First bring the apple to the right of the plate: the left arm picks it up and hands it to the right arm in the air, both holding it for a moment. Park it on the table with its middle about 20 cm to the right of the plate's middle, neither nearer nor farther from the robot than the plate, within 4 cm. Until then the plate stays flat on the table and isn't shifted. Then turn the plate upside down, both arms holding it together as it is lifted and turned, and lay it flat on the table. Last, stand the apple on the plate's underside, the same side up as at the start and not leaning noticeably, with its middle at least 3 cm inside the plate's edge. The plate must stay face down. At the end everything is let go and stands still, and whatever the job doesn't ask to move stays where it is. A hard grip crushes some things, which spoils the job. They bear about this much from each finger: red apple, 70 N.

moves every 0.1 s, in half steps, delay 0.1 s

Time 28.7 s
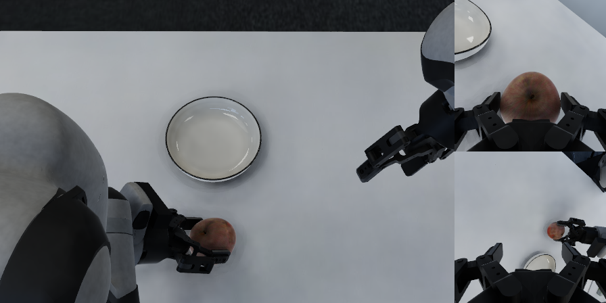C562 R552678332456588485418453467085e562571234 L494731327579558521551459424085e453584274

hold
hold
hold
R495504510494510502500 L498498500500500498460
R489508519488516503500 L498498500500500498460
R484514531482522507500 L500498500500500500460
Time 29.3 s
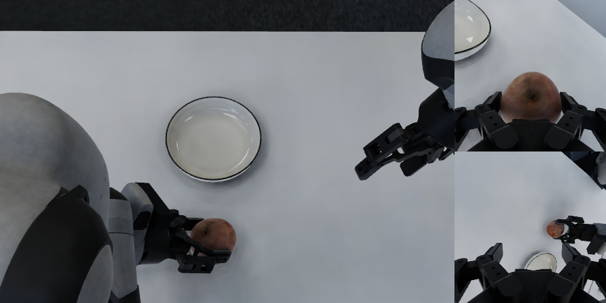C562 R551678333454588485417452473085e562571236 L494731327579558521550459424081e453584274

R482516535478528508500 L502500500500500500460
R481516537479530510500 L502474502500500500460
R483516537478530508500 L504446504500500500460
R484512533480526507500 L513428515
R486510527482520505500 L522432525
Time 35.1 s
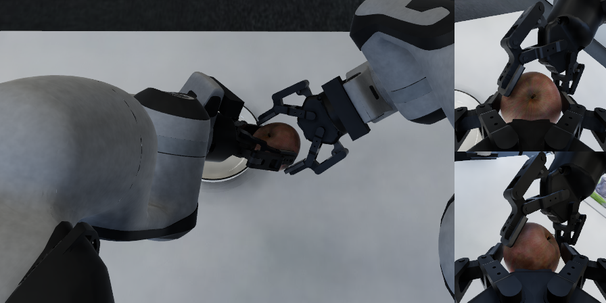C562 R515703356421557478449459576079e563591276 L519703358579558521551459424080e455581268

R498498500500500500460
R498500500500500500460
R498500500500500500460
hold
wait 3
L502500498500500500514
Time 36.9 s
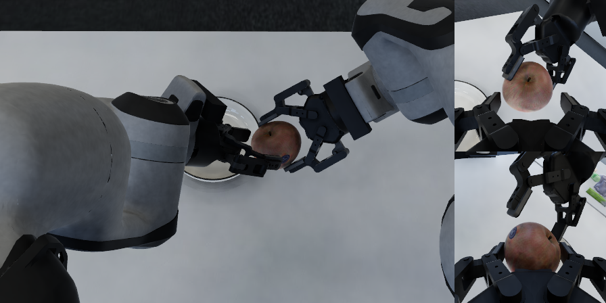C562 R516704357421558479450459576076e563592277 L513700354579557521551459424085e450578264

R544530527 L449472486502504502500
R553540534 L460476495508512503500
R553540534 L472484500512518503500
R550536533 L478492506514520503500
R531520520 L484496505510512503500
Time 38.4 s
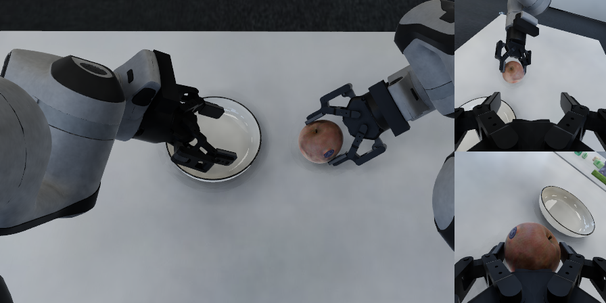C562 R539728373421558479450459576076e573616294 L499689354582557508520485403085e443575260

R500518496 L483492509512518505500
R502516498 L483498509510512503500
R502508500 L484500503510512503500
R502506500 L484498503510514503500
R502510498 L482492507512516503500
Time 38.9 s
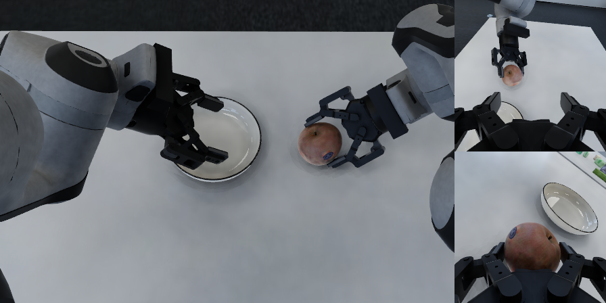C562 R539731373421558479450459576076e573618295 L497687355581559503507495400085e442575260

R502510498 L482494507510514503500
R502508500 L488502505506506502500
R502508500 L492504503
R502508500 L494506502
R502508500 L494504502
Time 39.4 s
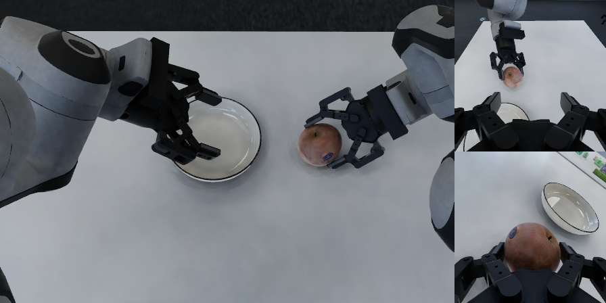C562 R539731373421557479450459576076e573618295 L496685356580560500499501400085e442576261

R502508500 L494504502
R502508500 L494504502
R502508500 L494504502
R502508500
R502508500
R502508500
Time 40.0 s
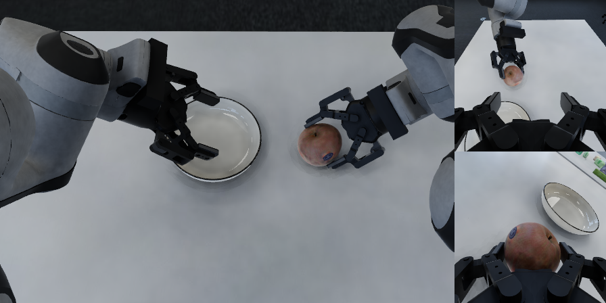C562 R539731373421557479450459576076e573619295 L495686356580560500499501400085e442576261

R502508500
R502508500500500500514 L500500500488492501500
R502506500500500500509 L500500500476482500500
R506502500500500500509 L500500500460472501500
R510494497500498500505 L500498500450464502500
R518478495 L500498500442458500500
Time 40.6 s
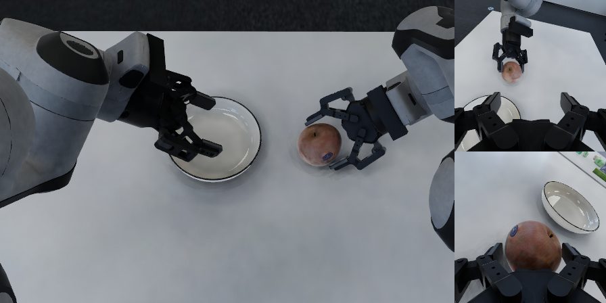C562 R539732373421557479450459576085e573618295 L495686356580560500516479403085e442576261

R524466492 L500498500438456500500
R530458492 L500498500438454500500
R531456490 L502498500438454500500
R524444498506494502500 L502498500438456500500
R516434505512486503500 L502498498440458500500
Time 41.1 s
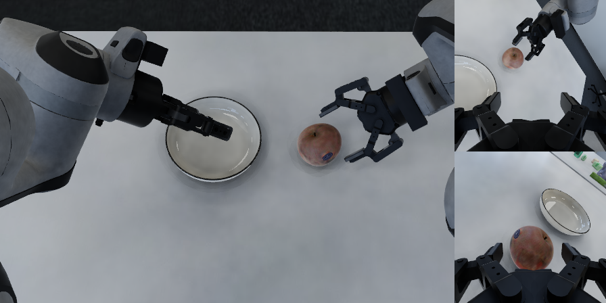C562 R545723373421557479449458575085e575614293 L495686356580560500550433445085e442576261

R506454506508488503500 L500498500464474501500
R491470515512486503500 L500498500462472503500
R477478522521478507500 L500500500446460502500
R470466530525474506500 L502498498438456500500
R472462532523474506500 L500498498436454501500
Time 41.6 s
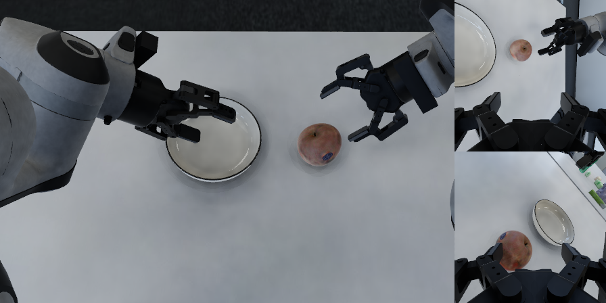C562 R543711377422557476441445559085e575613292 L495686356580560500560420500085e442576261

R476478526523474508500 L500498500438454500500
R474488524525474508500 L500498500438456500500
R473494522525474508500 L502498500438454500500
R473496520523474508500 L502498500438454500500
R473502520523474508500 L502498500438454500500
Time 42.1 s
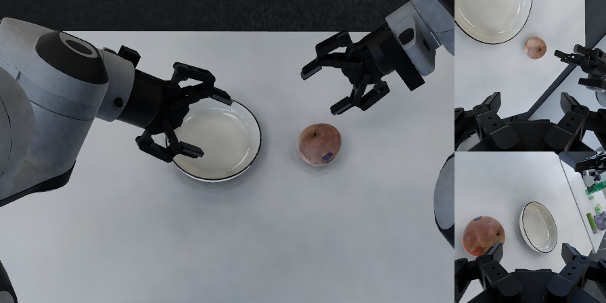C562 R535706385423558472436429530085e573619295 L495686356580560500544440567085e442576261

R473508520523474508500 L502498498438454500500
R471514516523474508500 L500498498438456500500
R471520514523474510500 L500498498438456500500
R477528512521478509500 L500498500446462502500
R482526507517480507500 L502498500458470501500
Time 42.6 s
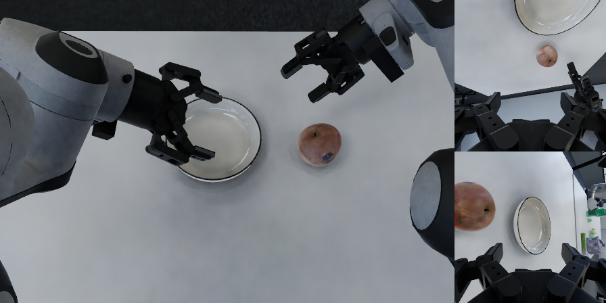C562 R527710390425557468440420499085e571629299 L495686356580559500507490599085e442576261

R484518505514484505500 L502498500466476500500
R492508503508490503500 L500500500482488501500
R496510500506492502500 L500500500490494501500
R496510500506492502500 L500500500492494501500
R492512501506490504500 L500500500490494501500
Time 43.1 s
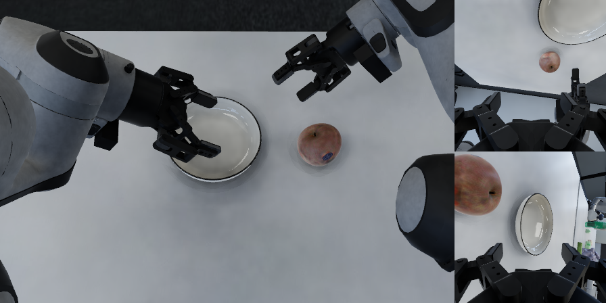C562 R523713391426558466444419484085e569635301 L495686356580560500492511599085e442576261

R492512501506490504500 L500500500490494501500
R494512502506492502500 L500500498490494501500
R494510502508492501500 L500498500492494501500
R494508500506494502500 L500498500494496500500
R500504500
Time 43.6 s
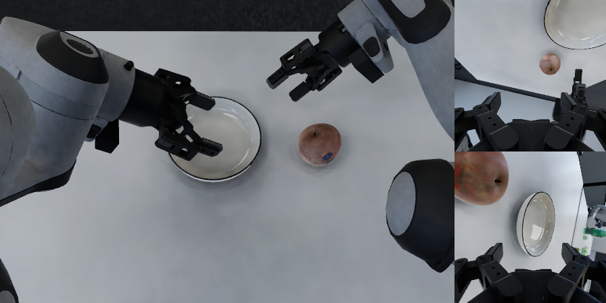C562 R520716392427558465448418475085e568640302 L495686356580560500486519597085e442576261

R504502498
R504500498
hold
hold
hold
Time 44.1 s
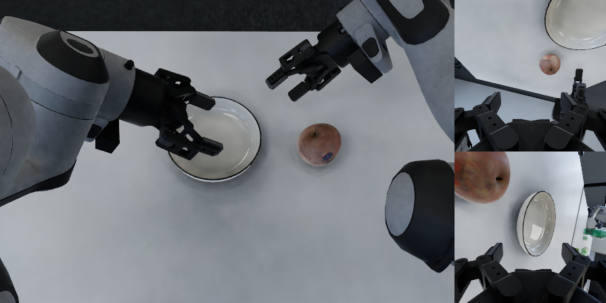C562 R520717392427558465448418475085e568640302 L495686356580560500486519597085e442576261

hold
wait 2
R498504498500500500460
R496510496500500500460
R494516496500500500460
R494516498500500500460
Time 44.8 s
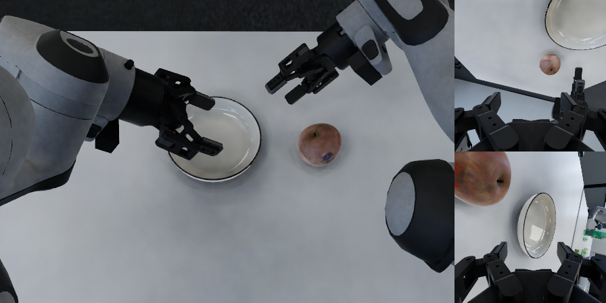C562 R520718391427558464448418475067e568640302 L495686356580560500486520597085e442576261

R494514500500500500465
R494514500500500500475
R494514500502500500485
R492514501502500500494
R492516499
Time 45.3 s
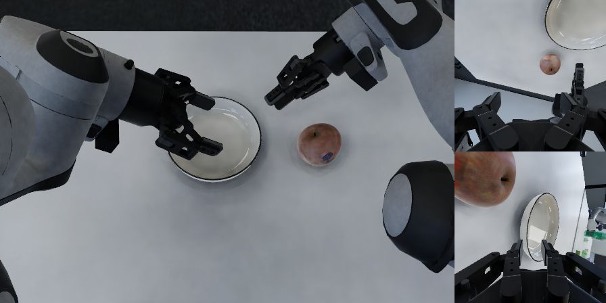C562 R519721390427558464448418474028e567641302 L495686356580560500486520597085e442576261

R494516498
R494516498
R494514498
R492514499
R492514501
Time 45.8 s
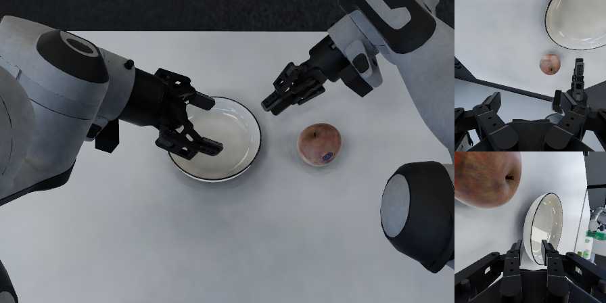C562 R518725389427558464448418474028e567642302 L495686356580560500486520597085e442576261

R494512500
R494510500
R490510499
R488512497
R486512497
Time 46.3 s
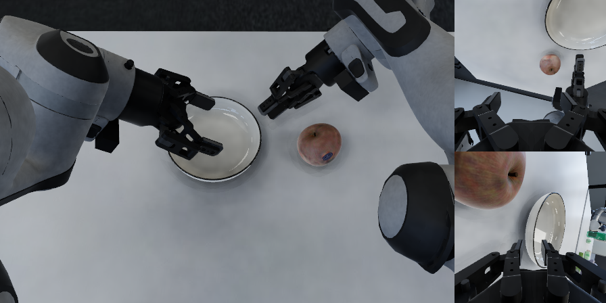C562 R516727389427558464448418474028e566642302 L495686356580560500486520597085e442576261

R490510497
R490508499
R490510497
R488510497
R488510497
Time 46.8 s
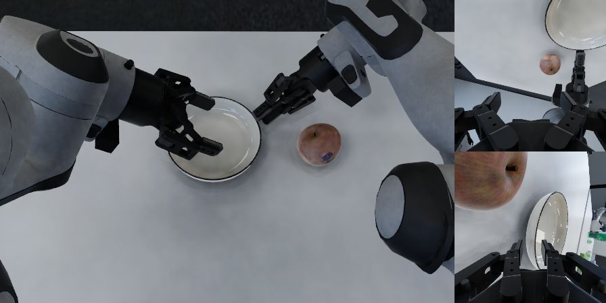C562 R513730387427558464448418474028e565642302 L495686356580560500486520597085e442576261

R488510499
R488510499
R488510497
R488512497
R494508498
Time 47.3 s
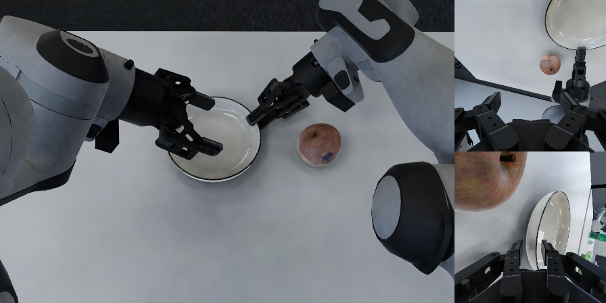C562 R511732386427558463448418474028e564641302 L495686356580560500486520597085e442576261

R498502502
hold
hold
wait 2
R498502502500500500472 L486510503492500503500
R498502502500500498472 L472518508484498505500
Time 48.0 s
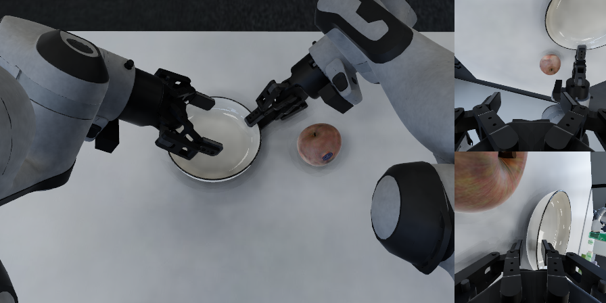C562 R510733386427558464448418474027e564641302 L494686356580560499485520597085e442576262

R500502502500500498475 L455530515475498510500
R500502500500500500484 L447534520471496510500
R492496497498498502487 L445536520469496510500
R486494497498496502487 L445536520471496510500
R474496494500492500488 L447536520469498510500
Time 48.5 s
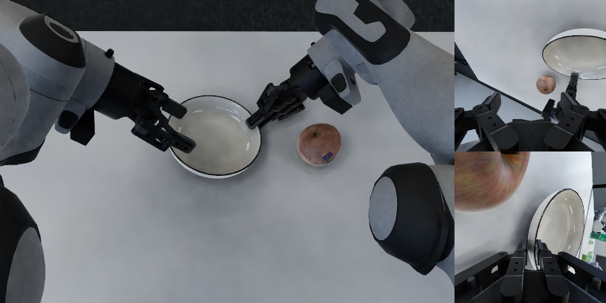C562 R510733386427558463448418474013e563642303 L482694359575565488479541589085e443581271

R465498490500488500490 L447534520469498510500
R452498479500484500490 L445536520469498510500
R446498476500482500490 L445536520469496510500
R444498470500484498490 L447534520469496510500
R445496466500486498490 L445536522469498510500
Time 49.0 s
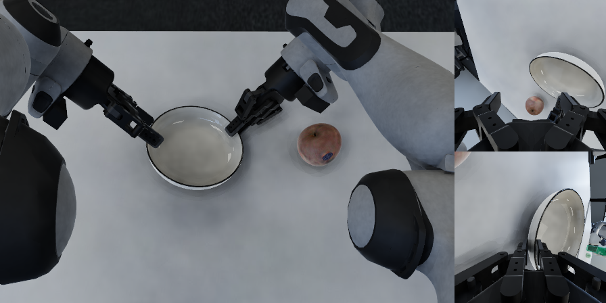C562 R499733381432558455452418467013e558645303 L468703363569566471470562573085e443591285

R455496459498490500490 L445534522469498510500
R461498453500490500490 L445534522469496510500
R480498469 L469520514482498505500
R486498469 L475518512486500503500
R492496467 L475518510482498505500
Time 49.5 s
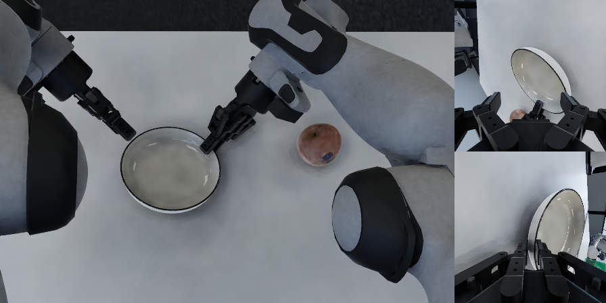C562 R488733372437558449454419464013e553639302 L456711366565563458463575555085e441604298

R489498459 L465524513480498505500
R490498475500498500490 L477516512490500503500
R495498488 L486508507492500503500
R501498490 L490508507490500503500
R501498486 L484514507490500503500e503538520
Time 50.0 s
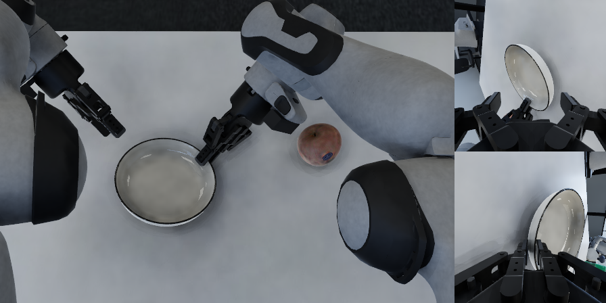C562 R487733366437558448455419463013e553632301 L450714368563561451459579546085e438611303

R499496486 L482514507492498501500e503536518
R499496490 L490506507494498500500
R499496490 L492508507494498500500
R499498490 L488510507492500501500
R499496492 L490510505492500501500
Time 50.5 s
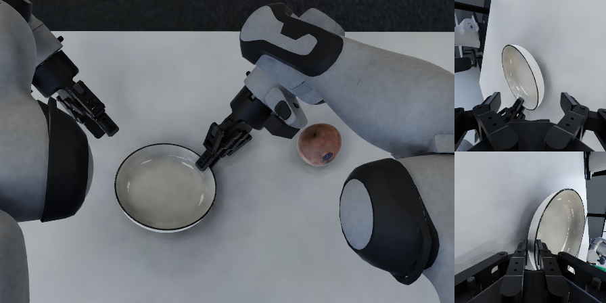C562 R487733363437558448455419463013e553630300 L446716369562559448456581539085e438618306

R498496496 L496506506
R498496498 L500502504e508508503
Le508504501
L502504502
L502506502
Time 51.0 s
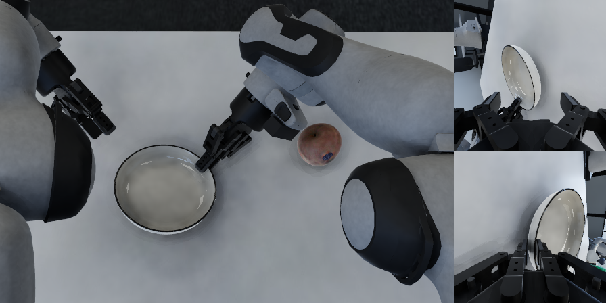C562 R487733363437558448455419463013e553629300 L445717369561558446456582537085e438621308

L502504502
hold
hold
hold
hold
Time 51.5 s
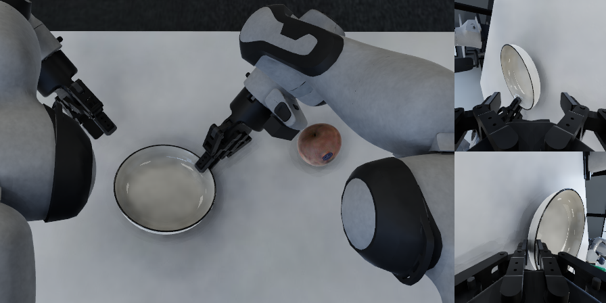C562 R486733362437558448455419463013e553628300 L445717370562558446456582537085e438621308

hold
R500500500500500500516 L500504500
R500500500500500500516 L502508500
R500500500500500500516 L504514498
R504504500500500500507 L506516498
R506510498 L506514498
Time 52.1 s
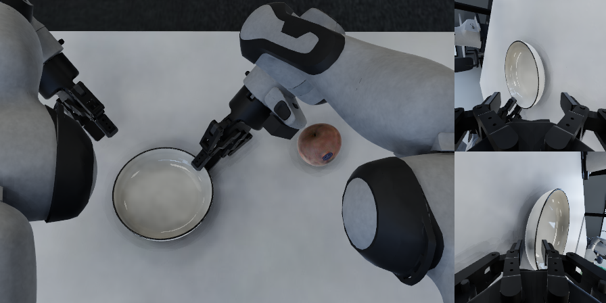C562 R486732362437557448456418464028e554628300 L446719369562557446456582537085e439622308

R502506500 L506514498e520508503
L506514496e524510502
L506514496
L506510496
L498504498
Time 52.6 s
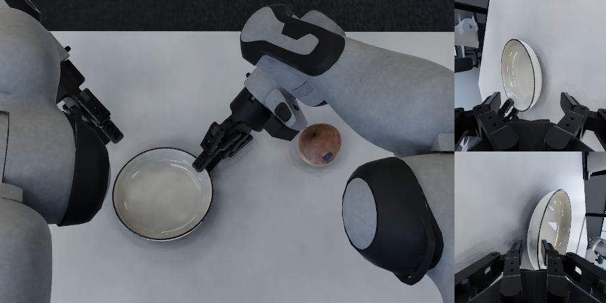C562 R486733362437558448455418464028e554628300 L447723369562557446456582537085e441624309

hold
hold
hold
hold
L500504498502500500460
R498500498 L502510496502500500460
